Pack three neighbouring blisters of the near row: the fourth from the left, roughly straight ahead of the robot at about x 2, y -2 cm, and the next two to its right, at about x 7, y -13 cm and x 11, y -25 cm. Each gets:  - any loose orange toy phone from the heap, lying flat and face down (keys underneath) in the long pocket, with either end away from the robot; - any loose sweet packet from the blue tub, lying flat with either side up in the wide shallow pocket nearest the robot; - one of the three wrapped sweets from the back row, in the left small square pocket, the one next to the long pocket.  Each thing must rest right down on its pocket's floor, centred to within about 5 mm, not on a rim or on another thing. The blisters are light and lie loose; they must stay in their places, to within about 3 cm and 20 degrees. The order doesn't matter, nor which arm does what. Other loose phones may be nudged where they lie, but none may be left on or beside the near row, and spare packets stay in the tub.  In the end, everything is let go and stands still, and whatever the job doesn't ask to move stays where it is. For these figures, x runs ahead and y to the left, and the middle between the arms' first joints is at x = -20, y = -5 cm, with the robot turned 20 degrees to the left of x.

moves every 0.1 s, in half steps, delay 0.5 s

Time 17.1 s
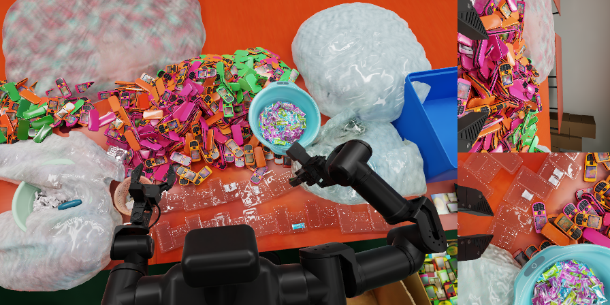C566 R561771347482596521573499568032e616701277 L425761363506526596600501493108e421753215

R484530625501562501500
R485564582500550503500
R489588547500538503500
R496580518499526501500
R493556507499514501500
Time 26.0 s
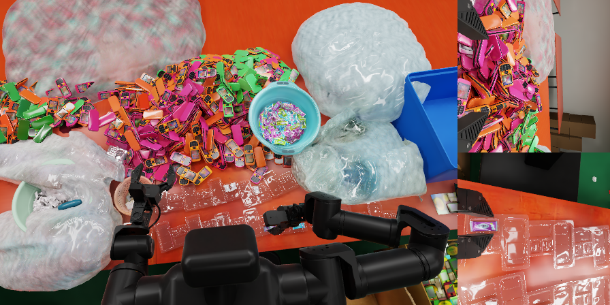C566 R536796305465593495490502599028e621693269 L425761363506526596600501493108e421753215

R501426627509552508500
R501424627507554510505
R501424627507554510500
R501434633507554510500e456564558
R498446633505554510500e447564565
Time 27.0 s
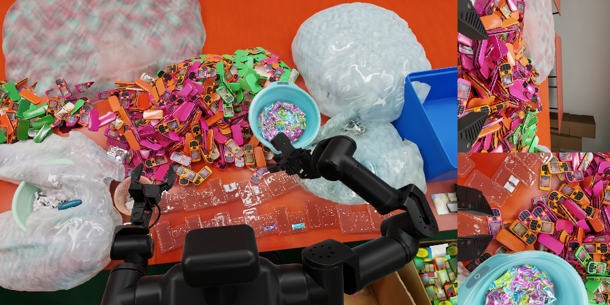C566 R538765361467588535574501567032e613701284 L425761363506526596600501493108e421753215

R496502629502552510500
R501524624503550508500
R499542617503548508500e400518551
R500562591502540507500e406516541
R494568574500532508500
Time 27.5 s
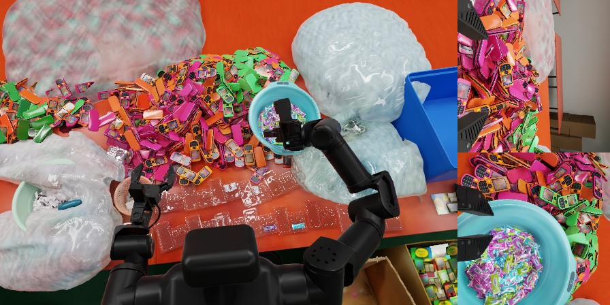C566 R539762398482584551598509520032e594712301 L425761363506526596600501493108e421753215

R499552551499522504500
R499532533499514501500
R501508520503506500500
R502500507
R502496504
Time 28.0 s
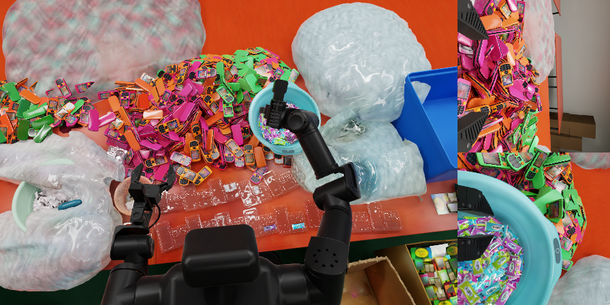C566 R540773423497583556598515483032e575715312 L425761363506526596600501493108e421753215

R502496504
R503494503
R502494504
R502494504
R503494503
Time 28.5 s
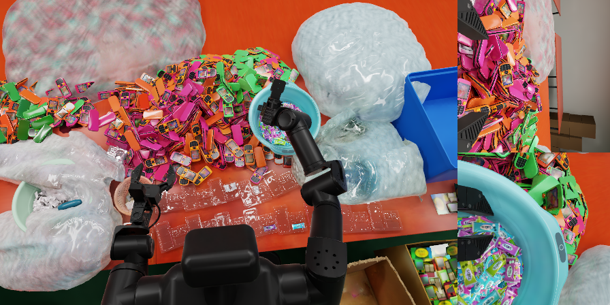C566 R540780429501583556596516475032e566715315 L425761363506526596600501493108e421753215

R500494503
R502494504
R503494503
R503494503
R502494504
R503496503
R503494503
R502494504
R502494504
R502516507501502496500
R503536511500504492500
R499536510498502493500
R498522514
R500510514
R502506510
R503500508
R500502506
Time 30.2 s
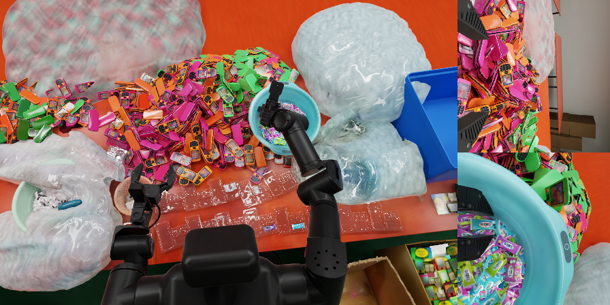C566 R540786430505583556596512474032e563714317 L425761363506526596600501493108e421753215

R499502504500500500468
R497502500500500500468
R503504497500500500477
R506504497499500499481
R506504497499500499481
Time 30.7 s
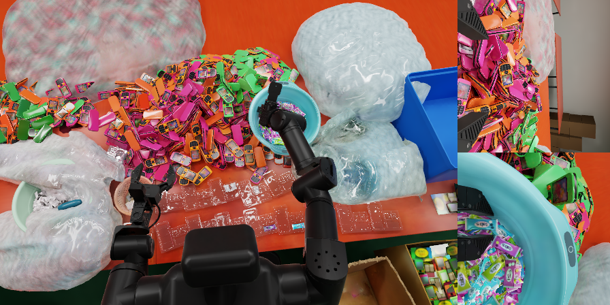C566 R541788432505583556596512473032e559712318 L425761363506526596600501493108e421753215

R506504497499500499481
R503504497
R503504497
R506504497
R506504497
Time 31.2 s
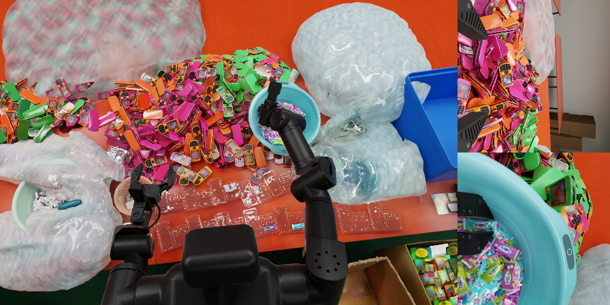C566 R540788433504583556596513474020e558712318 L425761363506526596600501493108e421753215

R503504497
R503504497
R506504497
R506504497
R503504497
R503504497
R506504497
R506504497
R503504497
R504496493
R504486490
R502468486501496499490
R498452482501490499490
R495426470500480497490
R490402461501474496490
R489390445503466494490
R485396428501460493490
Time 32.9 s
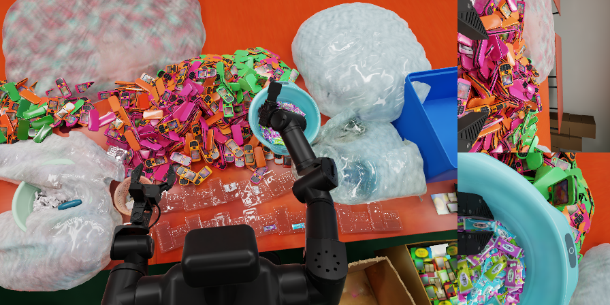C566 R540786430504583555596512475020e563713317 L425761363506526596600501493108e421753215

R482428409501456493490
R474458393501452493490
R474488379498452490490e557514455
R473494378500452492490e553510456
R471500376500452492490
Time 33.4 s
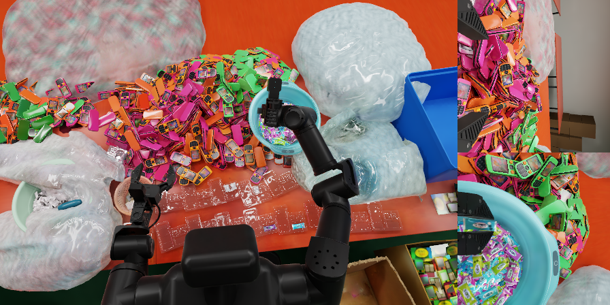C566 R535764416492584553600508501020e577713312 L425761363506526596600501493108e421753215

R474502376500450492490
R471514379500450492490
R474524382500452492490e546482466
R471540382498450490490e543480466
R478550386500450489490
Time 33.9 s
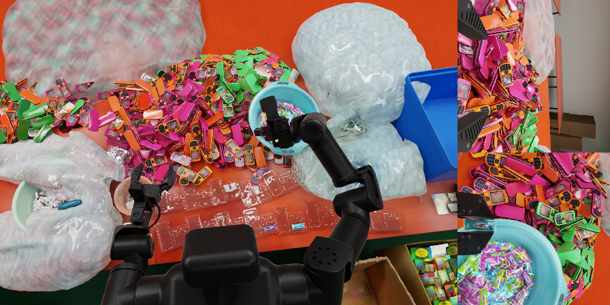C566 R527760386476586545590502544020e592713302 L425761363506526596600501493108e421753215

R476556383498450490490
R474558382497452492490
R471558382497450492490e525482480
R471558382498450493490e519480488
R474558382500450492490
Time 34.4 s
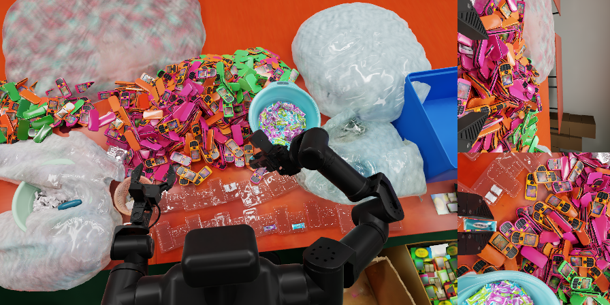C566 R519767355464589529561498579020e602711294 L425761363506526596600501493108e421753215

R473558380497450492490
R470556381497450492490
R471556382497450492490
R472560396497456494490
R478564416498464496490
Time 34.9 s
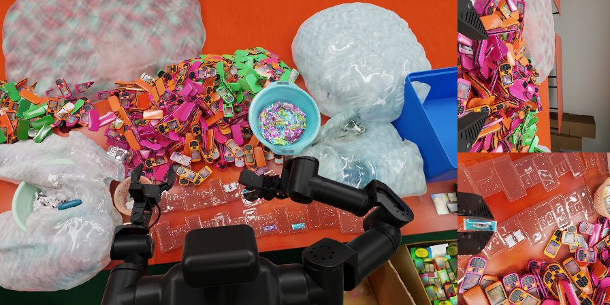C566 R512782326462592511520497598020e606710290 L425761363506526596600501493108e421753215

R489556451497480497490
R497544480499494499490
R500522503
R500506500
R497500503
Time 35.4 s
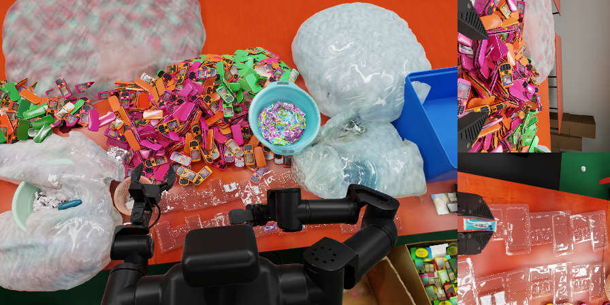C566 R505798300466594495481498598020e604713291 L425761363506526596600501493108e421753215

R499500504
R499498504
R497498503
R497498503
R499498504
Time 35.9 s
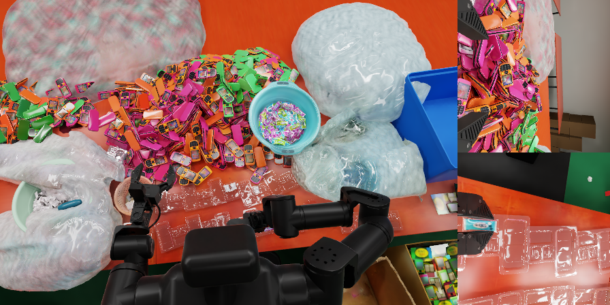C566 R505804297467594493478500598020e602715292 L425761363506526596600501493108e421753215

R499498504
R499498504
R499498504
R499498504
R499498504
R499512504
R496524504
R499526499
R498520496
R500512497497498500514
R500508497
R501504499500500500506
hold
R498500496
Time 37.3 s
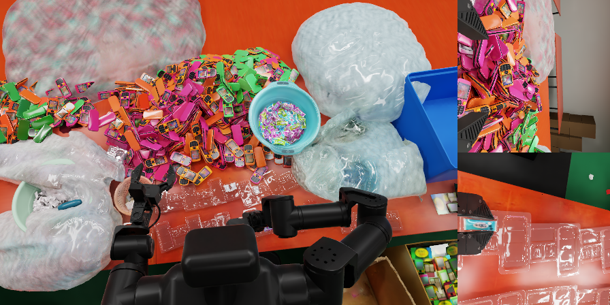C566 R504808299467594494478499598020e601716292 L425761363506526596600501493108e421753215

hold
hold
hold
hold
hold
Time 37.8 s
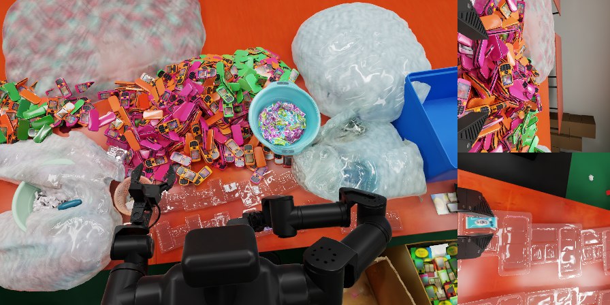C566 R504809299467594493478499598028e601716292 L425761363506526596600501493108e421753215

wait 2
R500492500
R500482500
R500464503
R503450506
R514448529498522496500
R524456553495544490500
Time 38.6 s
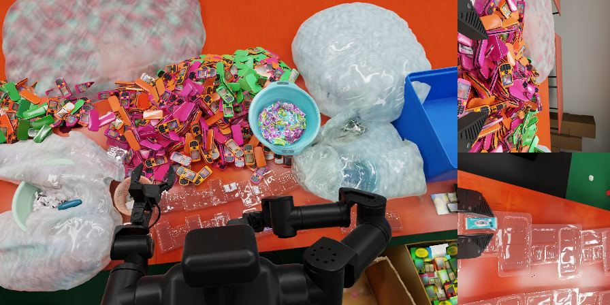C566 R504808298467594493478500597028e601716292 L425761363506526596600501493108e421753215

R523472569495556490500
R522486570494560489500
R526494569491562489500
R526494574491564489500
R536496581491570486500
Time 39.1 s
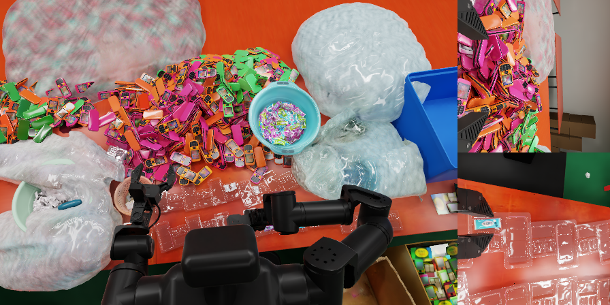C566 R508798302471595495493503600028e600717292 L425761363506526596600501493108e421753215

R539496587490576485500e494468538
R544498591490580482505e503456541
R553502589490572479505
R543504574491564483505
R537504571493562485500
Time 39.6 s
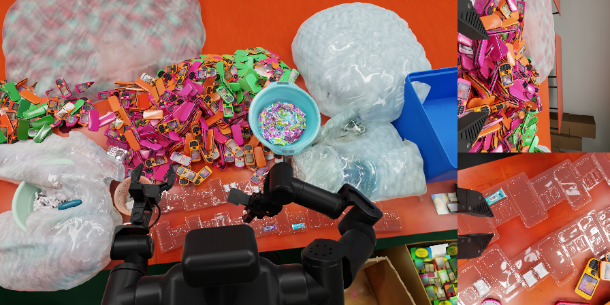C566 R513796316479598503540506591028e594724292 L425761363506526596600501493108e421753215

R531514560493554487500
R530524556494550489500
R516534529496528493500
R505540510500508497500e495494509
R499526499e502490507
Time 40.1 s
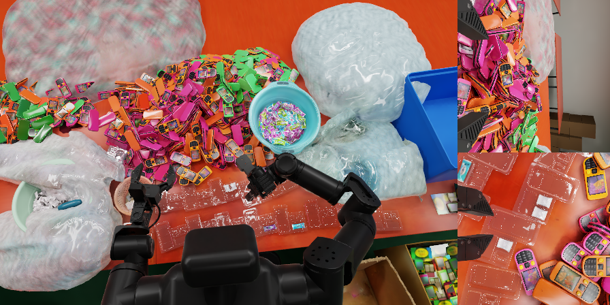C566 R522796335494600502585504553032e592719299 L425761363506526596600501493108e421753215

R507508501
R504500504
R503500503
R503500503
R503500503
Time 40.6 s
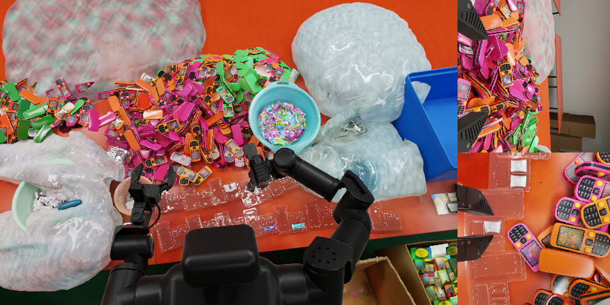C566 R526803343500600500596500528033e589720301 L425761363506526596600501493108e421753215

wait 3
R500522503500496500500
R499542501500492500500
R497536497
R497524494
R497512497
R497508494
R497504494497500500468
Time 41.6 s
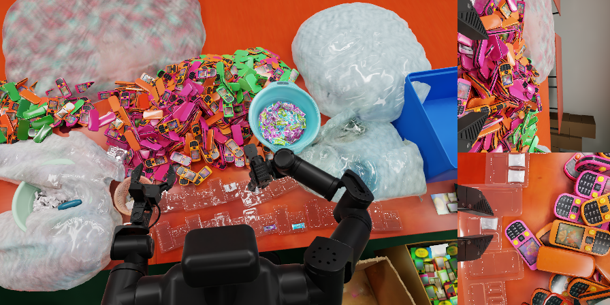C566 R526807344501600501595499530033e589719301 L425761363506526596600501493108e421753215

R497504494497500500468
R497502497500500500477
R499502499500500500481
R499502499500500500480
R500502497500500500481
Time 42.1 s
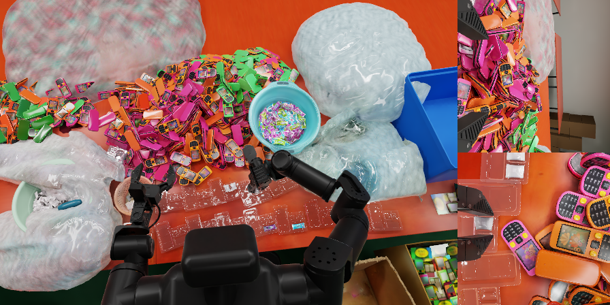C566 R526810344501600500595499531028e587721301 L425761363506526596600501493108e421753215

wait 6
R500492497
R500482497
R499460501
R499442507
R529442484501504501490
R564450456501510501490
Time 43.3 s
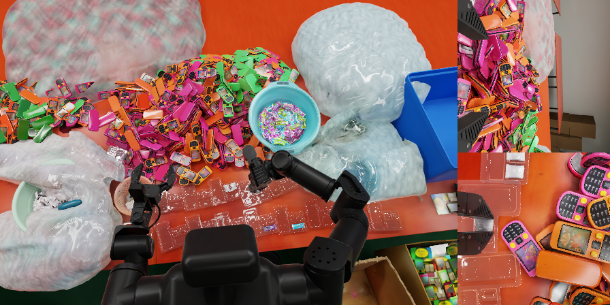C566 R526810343501600500595500531020e588720301 L425761363506526596600501493108e421753215

R594474429501514499490
R602490415501514499490
R606498408500514500490
R608496409499514499490
R598508419500514497490
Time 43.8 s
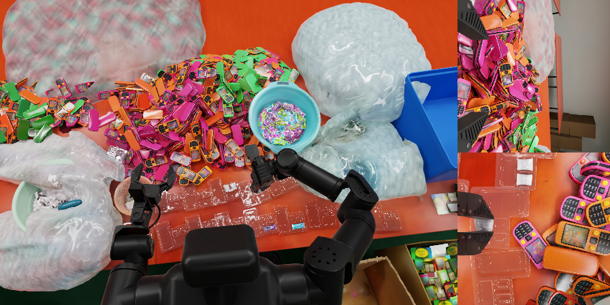C566 R532799338500600499596500527020e596715296 L425761363506526596600501493108e421753215

R587520428500512497490
R551532455499506499490
R521540481
R500524497
R497508500
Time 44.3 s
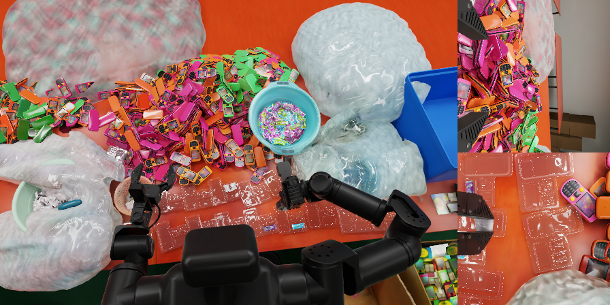C566 R555798319500600500599500516020e616702278 L425761363506526596600501493108e421753215

R497500503
hold
hold
hold
hold
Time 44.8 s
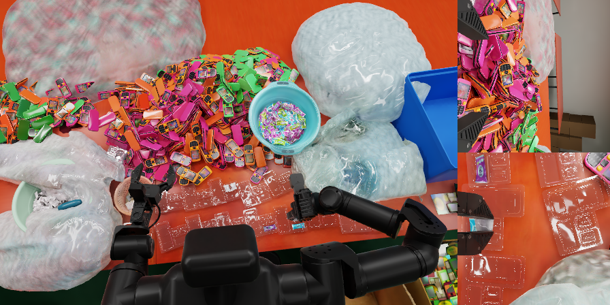C566 R564805311501600500599499512020e620696272 L425761363506526596600501493108e421753215

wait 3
R499512504
R499526504
R500526500
R501520496
R500514497500500500514
R500510497
R500504497497502500508
R503502497
hold
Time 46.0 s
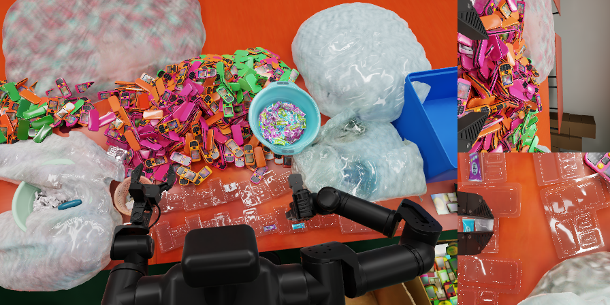C566 R563809312500600500599500512020e619698272 L425761363506526596600501493108e421753215

hold
hold
hold
hold
hold
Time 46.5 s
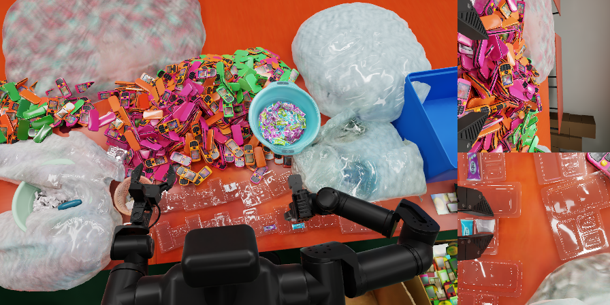C566 R563810312500600499599500511031e619699272 L425761363506526596600501493108e421753215

hold
R501492501
R501482501
R499462501
R499450501
R465448522503496500500
R435452540503494500500
R395470558502492504500
R386486568501492501500
R376494570502490504500
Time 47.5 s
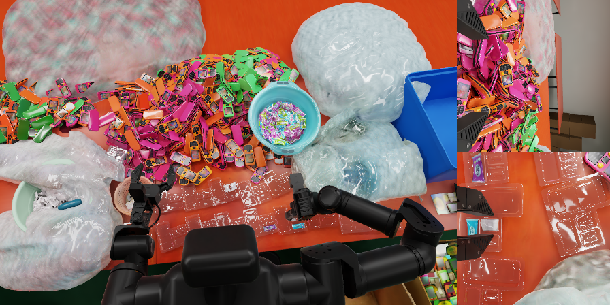C566 R564804312500600499599500511031e618699274 L425761363506526596600501493108e421753215

R375496569502490504500
R379496567501492501500
R377494566500490503500
R380494566499490501500
R383494568500492500500
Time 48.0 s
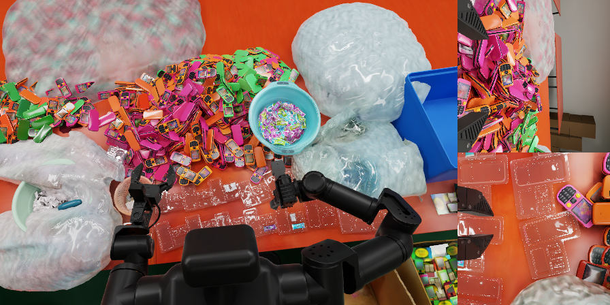C566 R542797325501600500599499517031e607710286 L425761363506526596600501493108e421753215

R394508560501492501500e399484569
R409520552501494501500e407476558
R456530532
R483536509
R501526499
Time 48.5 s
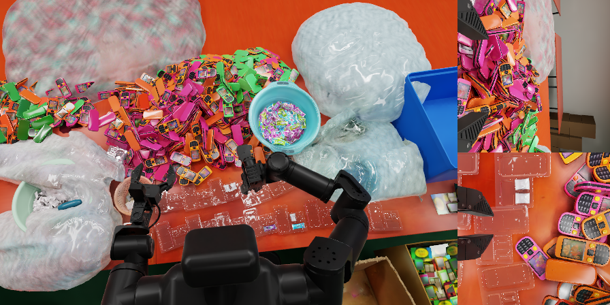C566 R515797340501600499597499524031e585721302 L425761363506526596600501493108e421753215

R500512494
R496502496
R496502496
R496502496
R496502496
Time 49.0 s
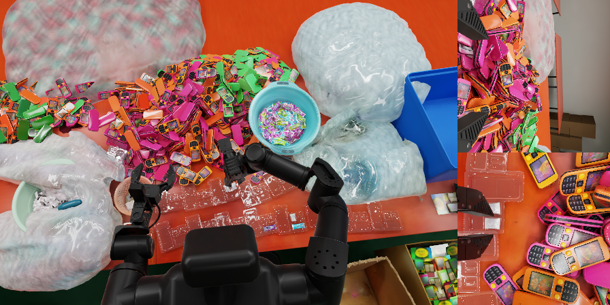C566 R501803349500600500596500526031e569719312 L425761363506526596600501493108e421753215

R497502497
R497502497
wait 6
R497522500
R494544500
R497538497
R500522497
R500510500
R501506499
R501506499499498499470
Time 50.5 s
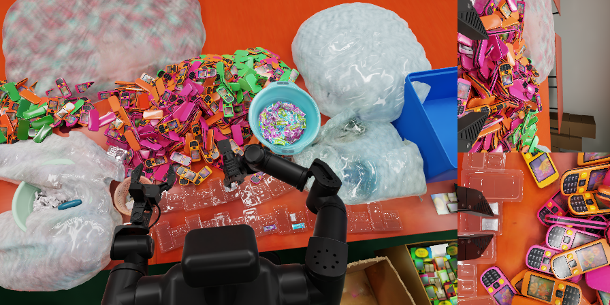C566 R500807349500600500596500527031e568720312 L425761363506526596600501493108e421753215

R503506500499498499470e497492506
R508506500500500497479
R508506500500502497481
R507506498500502497480
R507506498500500497480
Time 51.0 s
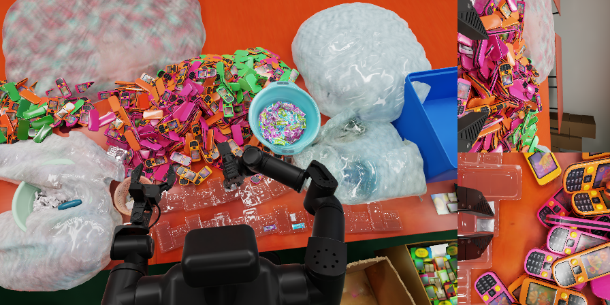C566 R499810349499600500596501527022e566721311 L425761363506526596600501493108e421753215

R508506500
R508504500
R507504498
R507506498
R507506498
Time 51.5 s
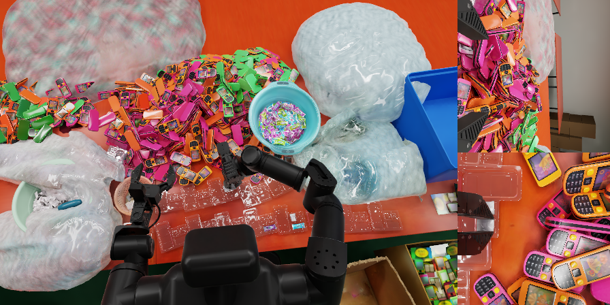C566 R499810349500600500596500527020e566720312 L425761363506526596600501493108e421753215

R508504500
R508504500
R507506498
R507506498
R507496498
R507486498
R506464500
R503444506
R528444474501502501490
R554450441501504501490
R578476409500504500490e615484454
R585490396501504501490e616478444
R592496389500504500490
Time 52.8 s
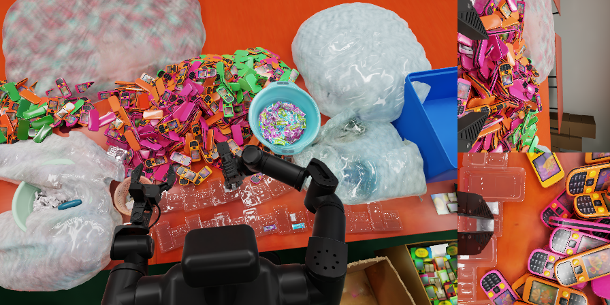C566 R500804348501600499596499528020e571719311 L425761363506526596600501493108e421753215

R590496387499504499490
R581508397499504499490
R572520409
R542534444
R516542477
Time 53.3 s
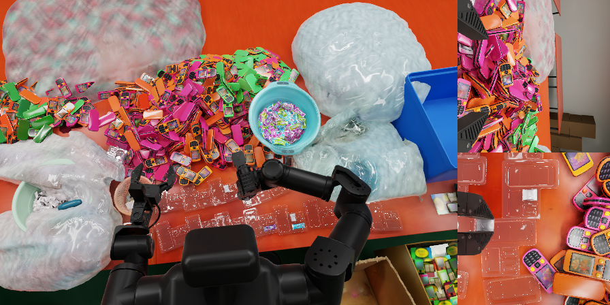C566 R518798327500600500597500524020e592715301 L425761363506526596600501493108e421753215

R503526497
R503508497
hold
hold
R500512500500502500490
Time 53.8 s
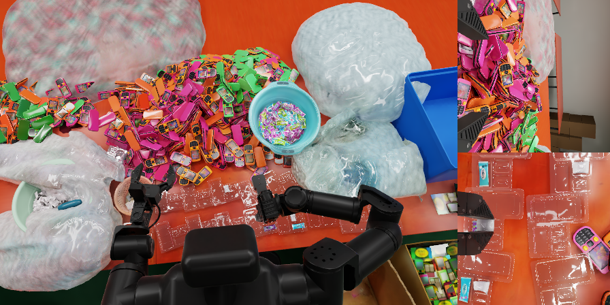C566 R531803310501600500597499522020e606712288 L425761363506526596600501493108e421753215

R500524500
R501524499
R500518500
R500512500500502500514
R499508499
R500504500500500500508
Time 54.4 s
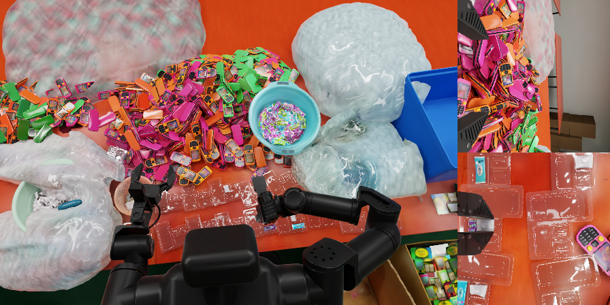C566 R531807310501600500598499521020e606713288 L425761363506526596600501493108e421753215

hold
hold
hold
hold
hold
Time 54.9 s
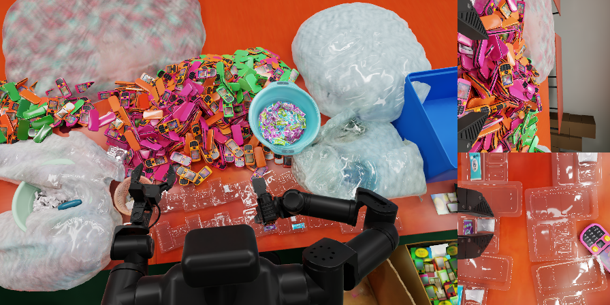C566 R531810310501600500598499521031e605715287 L425761363506526596600501493108e421753215

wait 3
R500490500
R500482500
R501464501
R501454501
R478448526
R457446545
R427464571
R413484583
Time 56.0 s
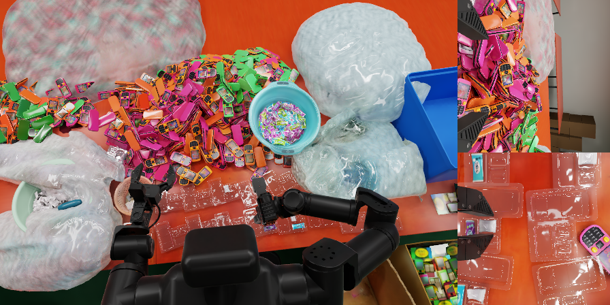C566 R531806309501600499598499521031e604714289 L425761363506526596600501493108e421753215

R406492587
R408492589501498501500e407496575
R410494589e403484573
R412494590
R424508574
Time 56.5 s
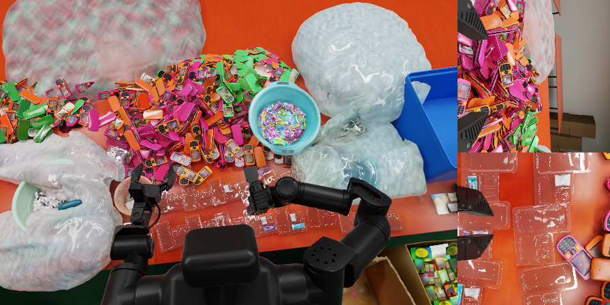C566 R519797321501600499598499521031e596714298 L425761363506526596600501493108e421753215

R435524560
R470534532
R492534509e478494509
R503522500e495492506
R503506500
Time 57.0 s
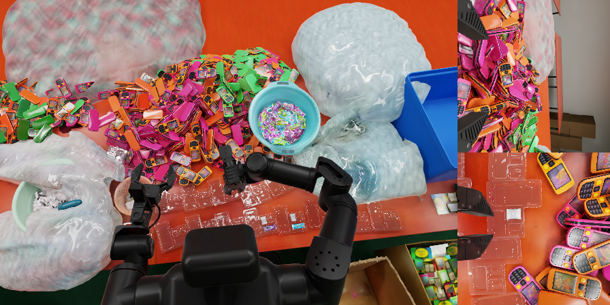C566 R497797342500600500598500522031e574715312 L425761363506526596600501493108e421753215

hold
hold
hold
R497520500500492500500
R494542500500488500500
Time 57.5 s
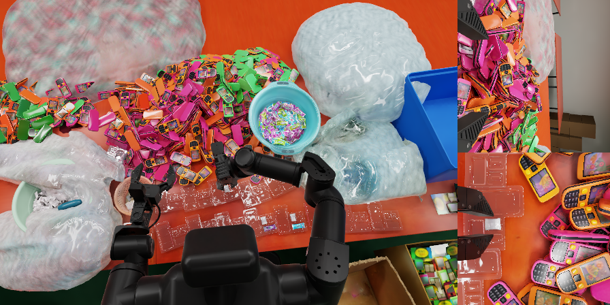C566 R493803346500600500598500522031e565715316 L425761363506526596600501493108e421753215

R500538500499492499500
R503524497
R503512500
R501508499
R501506499500500500470
R501504499500500500470
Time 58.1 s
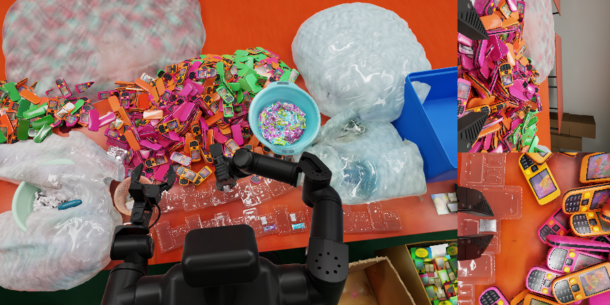C566 R492808346500600500596500527031e563715316 L425761363506526596600501493108e421753215

R501502499500500500479
R501502499500500500480
R501502499500500500480
R501502499500502500480
hold
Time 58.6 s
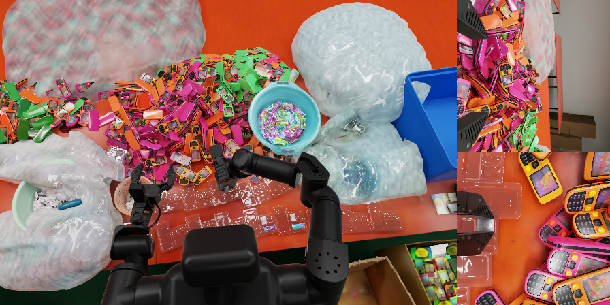C566 R492810346500600500596500528021e561716316 L425761363506526596600501493108e421753215

R504502498
R504502498
R503502500
hold
hold
hold
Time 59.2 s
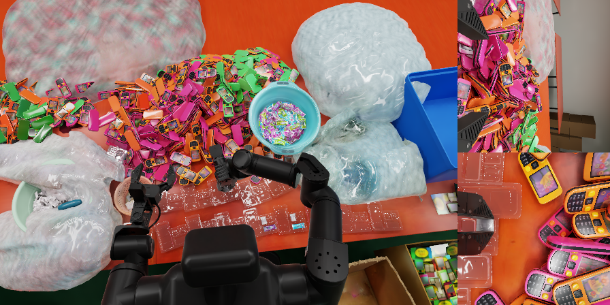C566 R492810346500600500596500527021e562716316 L425761363506526596600501493108e419753216

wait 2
R501492499 L506506500497510506500
R501484499 L513510498493520513500
R500466500 L516518498489530523494e404480520
R499450504 L523520499489538529494e388472531
R504442479 L527526498485546533490
R508444447 L530530498484550534492
R516466408500502500490 L525526499485550536490
R521486385 L527530498485548536493
R523496373499502501490e560510469 L527528501485548536491
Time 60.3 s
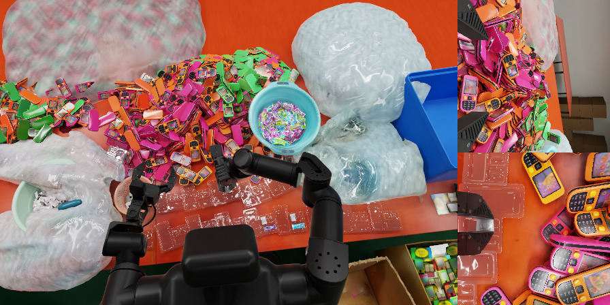C566 R493805345501600499596500527021e565716315 L429765363522535591595514472105e405749220

R525498375e553506470 L528528499484550534493
R525510395500500500490 L527526501485550536490
R519526410499502501490 L527526501485550536493
R511534447 L528528499484550534491
R504536479e496496504 L528526502485550536493
